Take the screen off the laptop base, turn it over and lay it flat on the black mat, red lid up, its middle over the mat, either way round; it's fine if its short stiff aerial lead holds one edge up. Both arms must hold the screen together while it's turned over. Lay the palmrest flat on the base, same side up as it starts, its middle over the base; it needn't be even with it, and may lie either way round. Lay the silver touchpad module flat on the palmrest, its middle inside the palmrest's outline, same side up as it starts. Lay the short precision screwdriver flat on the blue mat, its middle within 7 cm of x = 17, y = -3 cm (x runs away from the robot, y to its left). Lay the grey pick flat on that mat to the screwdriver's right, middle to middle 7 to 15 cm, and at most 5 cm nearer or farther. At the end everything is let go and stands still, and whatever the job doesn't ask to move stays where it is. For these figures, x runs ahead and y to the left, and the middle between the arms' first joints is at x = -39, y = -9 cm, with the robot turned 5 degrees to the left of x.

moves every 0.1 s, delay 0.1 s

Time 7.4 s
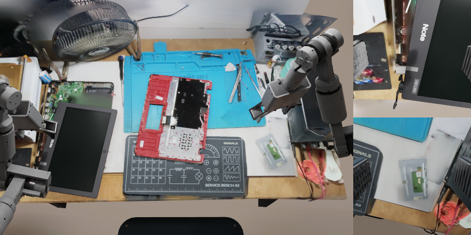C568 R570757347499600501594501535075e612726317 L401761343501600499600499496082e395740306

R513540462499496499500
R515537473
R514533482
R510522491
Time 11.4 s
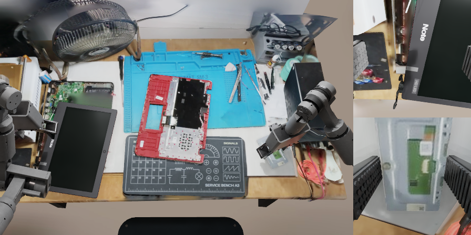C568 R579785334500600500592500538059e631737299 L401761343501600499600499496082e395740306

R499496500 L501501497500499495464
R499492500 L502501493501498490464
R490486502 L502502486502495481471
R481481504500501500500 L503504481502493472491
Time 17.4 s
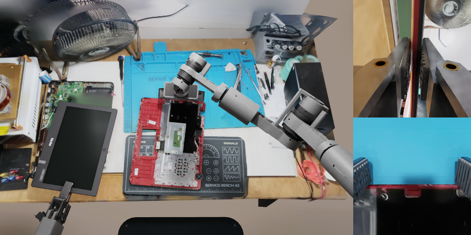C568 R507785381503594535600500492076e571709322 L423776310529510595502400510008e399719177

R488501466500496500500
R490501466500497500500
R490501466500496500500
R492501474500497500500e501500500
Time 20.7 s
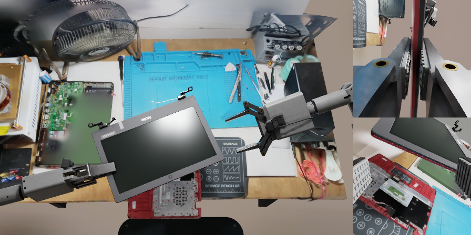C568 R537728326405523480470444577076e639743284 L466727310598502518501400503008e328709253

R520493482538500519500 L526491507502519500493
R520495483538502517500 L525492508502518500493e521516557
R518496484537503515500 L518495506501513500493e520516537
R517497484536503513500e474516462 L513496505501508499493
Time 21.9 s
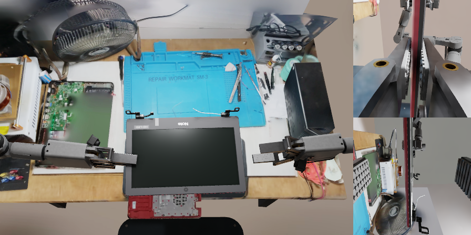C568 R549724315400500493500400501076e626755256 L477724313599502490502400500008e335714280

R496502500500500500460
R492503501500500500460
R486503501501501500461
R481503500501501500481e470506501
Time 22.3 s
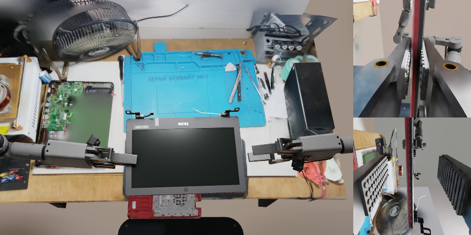C568 R547725316400500494500400501028e622756256 L477724313599502490502400500008e335714280

R478502498e467506502
R477498499500500501506
R482499499
R487499499
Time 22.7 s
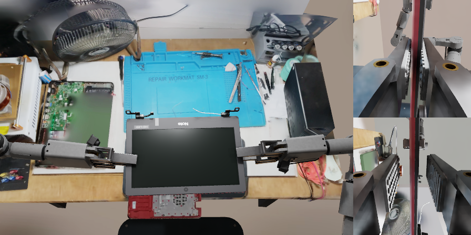C568 R538726315400500494500400500026e614757256 L477724313599502490502400500008e335714280

R494499499
hold
hold
hold
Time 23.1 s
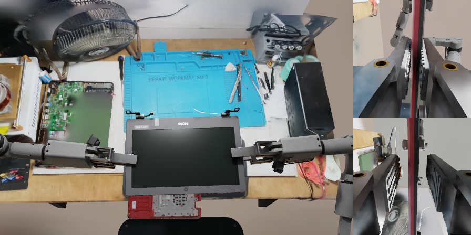C568 R536726315400500494500400500026e612758256 L477724313599502490502400500008e335714280

R500498500500500500474
R500495500500500499474
R500494500500500499483
R500493500500500500494
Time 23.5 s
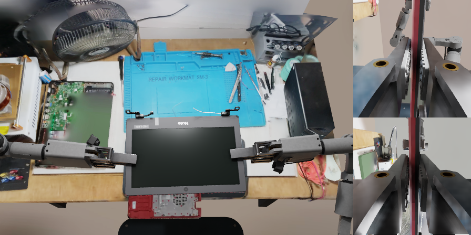C568 R536724315400501494499400500008e612758257 L477724313599501490501400500008e335714280

R500496500500500500493
R500499500500500500493
hold
hold
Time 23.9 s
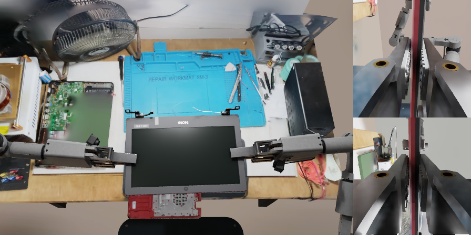C568 R536724315400501494499400500008e613757257 L477723313599501490501400500008e335714280

R500499500496500500493 L500499500495500500493
R500498500492500500493 L500498500491500500493
R500496501483500500493 L500495501483500500493
R500495501474500500493 L500492501474500499493e502504498
R500494502466500500493 L500490503466500499493e503506497
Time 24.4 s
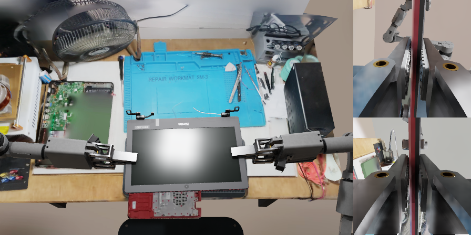C568 R536722316400499494499404526008e614757257 L477721313599498490501404526008e335713281

R500493503461500500493 L500488506461500499493
R500493504460500499494e511498500 L500490508460500500493
R500494505459499499494e512498500 L500491509459500500493e501502499
R500496505459499500493 L500493510459500500493e503507496
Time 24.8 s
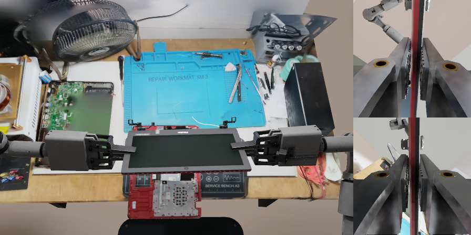C568 R536719318400495496500437578007e616757257 L477716316599493493501437578008e335712282

R499496506459500500494 L500493512459500499493
R500497507459500499494 L500496513458500499493
R500499507459499499494 L500498513459500499493e500500501
R500500507459499499494 L500501512459500499493e501503498
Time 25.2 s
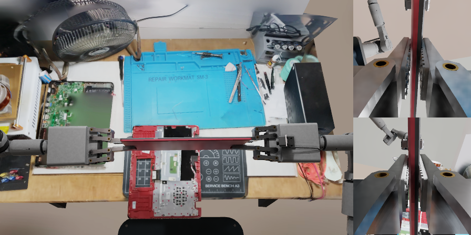C568 R536718321400493500500497600007e620756257 L477715322599490499500497600008e335712282

R500501507459500499494 L500502513459500499493
R500502507459500500494e500500498 L499504512459500500493
R500504507459500500494e499500499 L500506512459500500493
R500504507459500500494 L500508511459500499493
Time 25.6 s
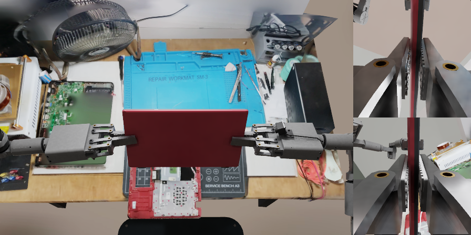C568 R536719324400494504500557582007e623756256 L477717326599491506500557582008e335711283

R500505505459499499494 L500509509459500499493
R500506504459499499494 L500511507459500500493
R500507503460500499494e503499499 L500512506460500500493
R500507502465500499494e499500498 L500511504466500500493
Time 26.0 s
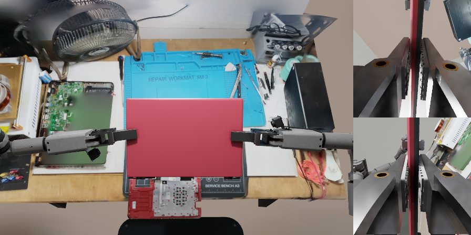C568 R537721327400498507500595531007e626755256 L477721330599496510500595532008e334710284

R500505502471500500494 L500509502471500500493
R500504500481500500494 L500506501481500500493
R500502499489500500494 L500504500489500500493
R500501500495500500494 L500502500495500500493e501504497
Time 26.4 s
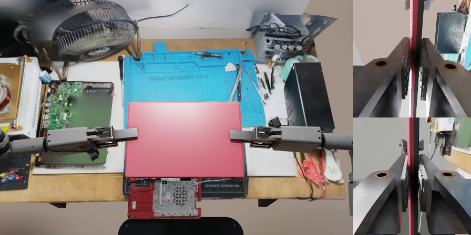C568 R537723327400500508500600500007e626755256 L477723330599500510500600501008e334708285

Le501505497
hold
hold
hold
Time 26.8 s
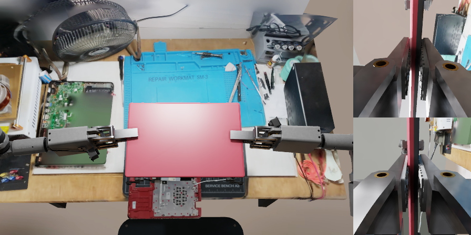C568 R537723327400500508500600499007e626755256 L477724330599500510500600500008e334709284

L500500500500500500535
L500500500500500500535
L500500500500500500530
L500500500500500500511
hold
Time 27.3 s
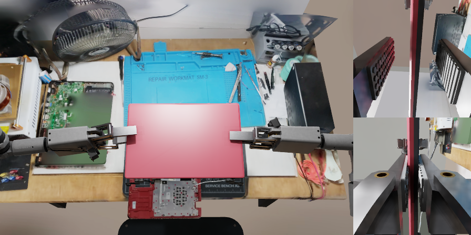C568 R536723326400500507500600500007e626755256 L477724330599500510500600500040e334709284

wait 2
L494500499
L489500499
L478502496
L468503493
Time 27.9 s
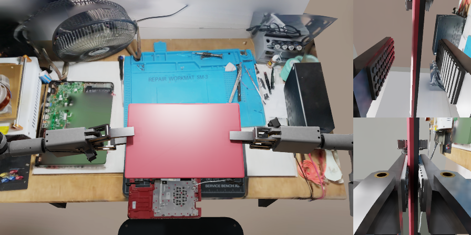C568 R536723326400500507500600500007e626755256 L473723329600499510501600500040e332708278

L470511482500495500500e487501452
R500501500 L475518470500492500500e490508437
R501508500 L481524456498490500500
R502513501 L485528450498488500500
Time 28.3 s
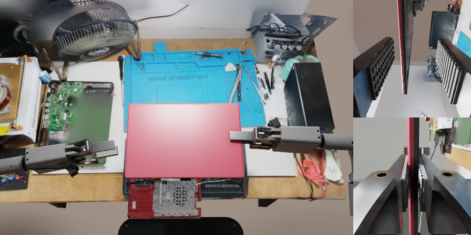C568 R536724327400500507500600501007e626755255 L461730318598500520500600501040e329709255

R503520501500501500494 L489533448498487500500e518513401
R504525502e490503487 L490536451498486499500e532513395
R504526502499502500494e490503489 L494541457498483499500
R504524503 L498547462498482500500
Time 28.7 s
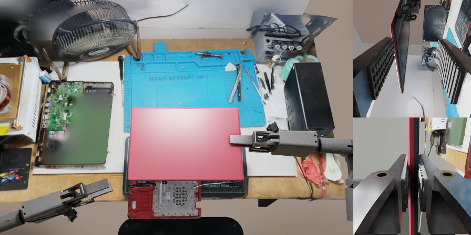C568 R538734327400500508500600500007e624756252 L458744297592499539500600501040e340713217

R503518501 L501550465498481499500
R502512501 L503551468498481499500e584506425
R501506500 L506551478498483499500e579510449
L508550489498485500500
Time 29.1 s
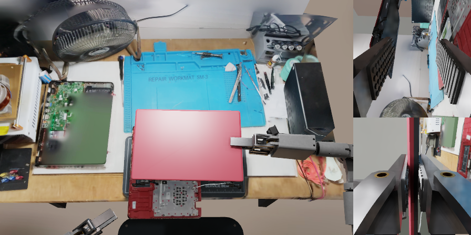C568 R539739328400500510500600500007e623756249 L459766283579499561501600500041e366717190

L509543497499491500500
L509537502499495499500
L505523504
L501513503
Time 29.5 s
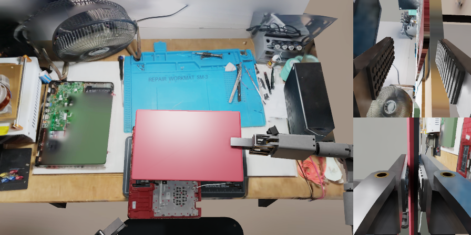C568 R539739328400500510500600500007e623756249 L462782283573501568501600498040e381723186

L500506501
L500502500
hold
hold
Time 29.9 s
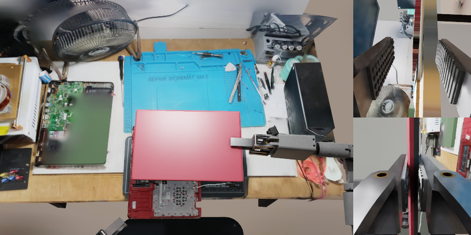C568 R539739328400500510500600500007e623756249 L462782283574500568501600499040e382725187

L503500504501499501487
L506500507501499501487
L511499511500500500490
L515499515
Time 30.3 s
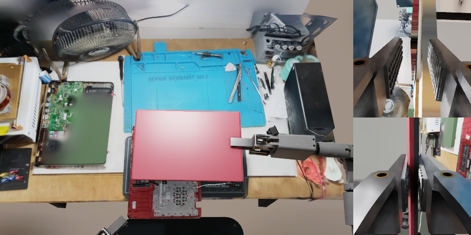C568 R539739328400500510500600500007e623756249 L464783286573501569499600499024e384727188

L516499516
L516499515
L513499512
L510499509
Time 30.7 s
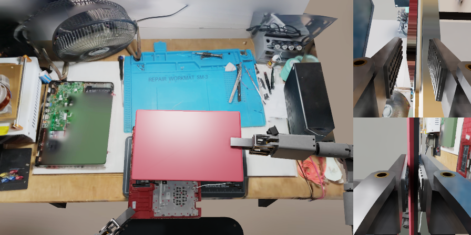C568 R539739328400500510500600500007e623756249 L470783292573501569499600499025e385730191

L505499505e496503505
L502499501e495501503
hold
hold
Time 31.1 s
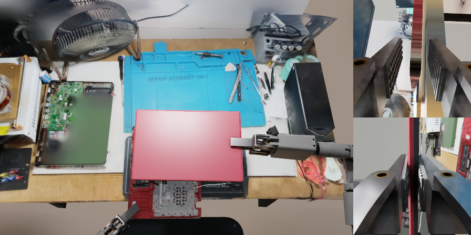C568 R539739328400500510500600500007e623756249 L473783293573500568500600499025e385731192

hold
L499499500500500500475
L500498500500500500475
L500498500500500500483
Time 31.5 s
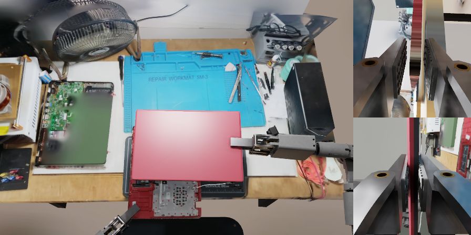C568 R539739328400500510500600500007e623756249 L472783293573500568500600500007e385731192

L500497500500500500493
L500498500500500500493
L500499500500500500493
hold
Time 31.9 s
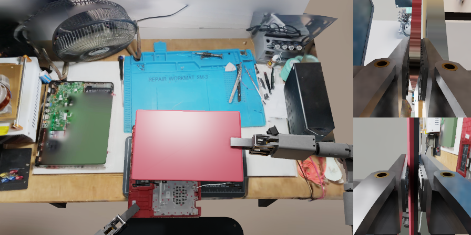C568 R539739328400500510500600500007e623756249 L472782293573501569499600500007e385731192

hold
L499496500
L499491500
L497483499
L495476499
L483476501
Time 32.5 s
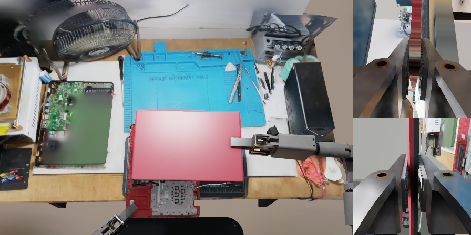C568 R539739328400500510500600500007e623756249 L470776293572502569499600498007e381727190

L473479503500499500493
L461485507
L452489510500498500493
L449494516e483491501
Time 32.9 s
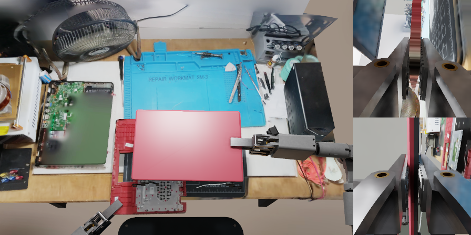C568 R539740328400500510500600500007e623756249 L455770296572501570500600498007e373722189

L450496520501498501493e488496503
L449499525501497501493
L449500527500497500493
R500501500500501499494 L449501528
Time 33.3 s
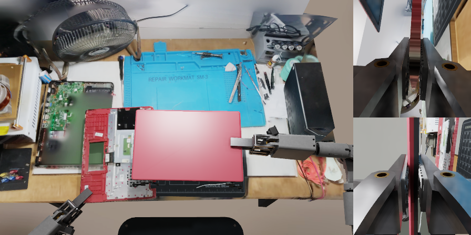C568 R539739328400500510500600500007e623756249 L434769306569501573501600497007e366721192

R500503500 L450501528501498501493e491508513
R500516498 L450501528501497501493e497510512
R500527497 L451500528501496501493
R500537496499500499494 L462504522500498501493
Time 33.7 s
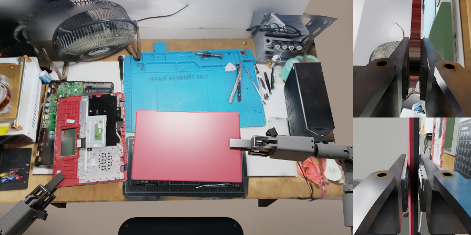C568 R539746328401501511501600500007e622756247 L413770317566502575500600497007e361723198

R500542496 L473507516499499502493
R499542496500501498494 L487510508498499503493e501505504
R499541496 L497512502497500503493e505505500
R500533497499500497494 L500509501
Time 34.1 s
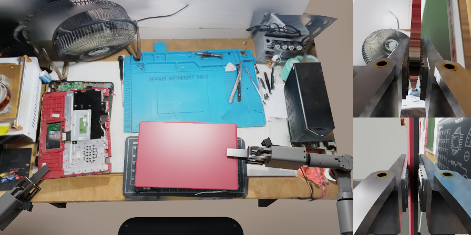C568 R539763326401503511503600501007e620756244 L406774321565507576496600494007e357724202

R500526499498500495494 L500506501499500501493
R500520500499500495494 L500503501
R500518500500500495494
R500513500500500497494
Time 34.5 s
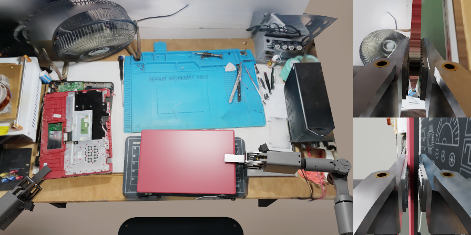C568 R539773325401510511510599499007e620756244 L406775322565507576496600495007e358725202

R500508500500500498494
R500503500
hold
hold
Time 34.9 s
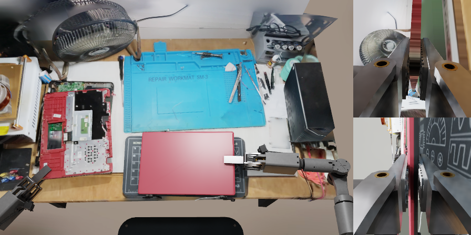C568 R539775325401512511512599499007e620756244 L406775322565507576496600495007e358725202

hold
R499499500499501497534 L500499500498500502533
R498498500499500495534 L501498501496500503533
R498497500499500491530 L502496501493500506529
R497496500499500486511 L502494502490500508510
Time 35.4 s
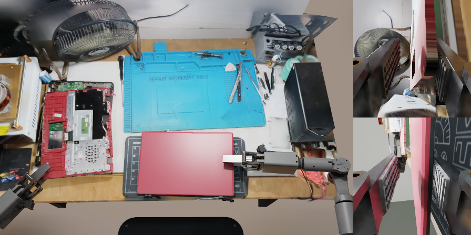C568 R538773325402518511518598497039e622756244 L406774323564514576491599488038e353720202

R498500499499500484500 L503497500489501510500
R500505499499500484500 L503500499489501510500
R503508500500499485500 L502504497488501510500e452454528
R504509500500499485500 L501508495488502510500e450453540
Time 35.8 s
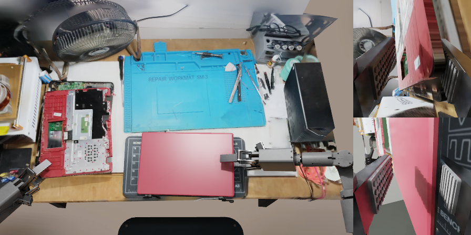C568 R538775325409541510541591494040e626755246 L406775324560536572478593472038e339706207

R509507500500500489500 L498509491490502509500
R514504499500500493500 L497507491492501507500
R518501498499500496500 L493503487495501504500
R521498499500500498500 L489501483498501502500
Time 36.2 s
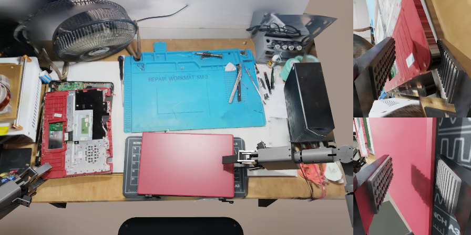C568 R542777324415551509551586494040e631754251 L405777320557550565468587462038e328692215

R517487500500500492500 L486498483
R511477501500499487500 L485495483
R502473518507494485500 L485486482501499500500
R497476534511489484500 L485478483
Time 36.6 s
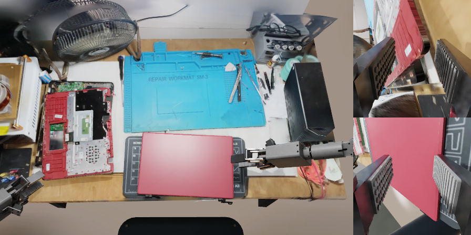C568 R547770326423564507564577497040e636750263 L398775313557550565468587462038e329685209

R492483551517483486500 L486474484501499499500e504470482
R490489562521479488500 L487472484
R489492565521479489500 L489480488
R488493566521478489500 L493487492500500500500
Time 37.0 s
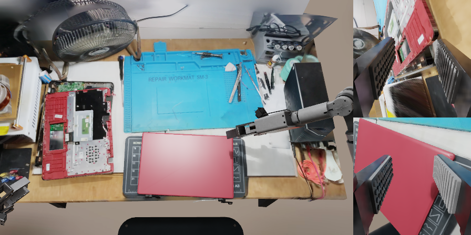C568 R544765349435576506573559536040e634739293 L392765307557548567469588463038e332677201

R489495565520478489500 L497494496e505497492
R489496565520478489500 Le503501495
R489498564520479488500e471467542
R488499564521479489500e469469536
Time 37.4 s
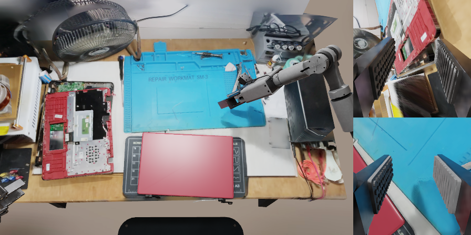C568 R541765377447584512562529573040e625725315 L392763306558548566469588464038e333674199

R486501564520478490500
R488505563520479489500
R488507562520479489500
R488509560519479489500
